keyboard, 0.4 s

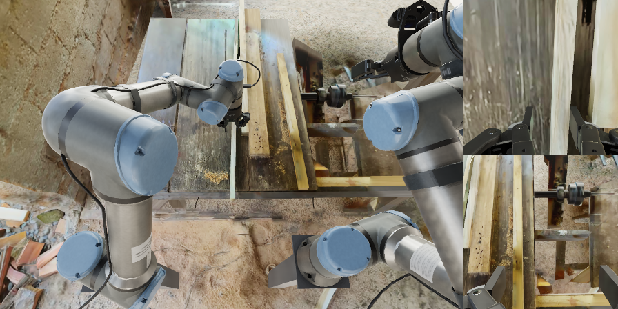R 352 495 480, 1 87 49, 100 -1 0, 87. L 4 886 590, 1 100 0, 100 -1 1, 38. Camera 919, 1 88 47, 100 -1 0

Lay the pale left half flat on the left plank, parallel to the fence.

L> d1 f5 w21
